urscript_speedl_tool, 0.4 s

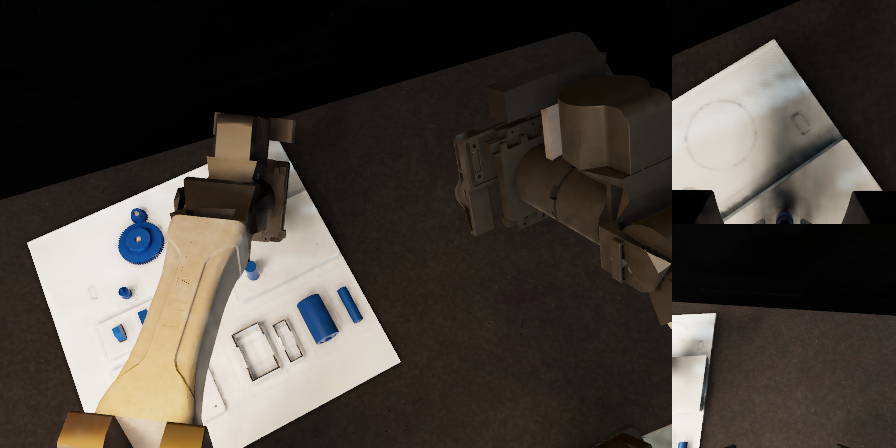R 173 536 262, -30 67 68, 91 -1 41, 73. L -93 722 285, 6 88 47, 99 -1 -11, 26. Camera 756, 1 93 37, 100 -1 0

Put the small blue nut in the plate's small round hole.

speedl(in_tool([0.000, 0.000, 0.000, 0.00, 0.00, 0.00]), a=5) # right
rq_move(3) # right
speedl(in_tool([0.002, 0.000, -0.001, 0.00, 0.00, 0.00]), a=5) # left
rq_move(165) # left
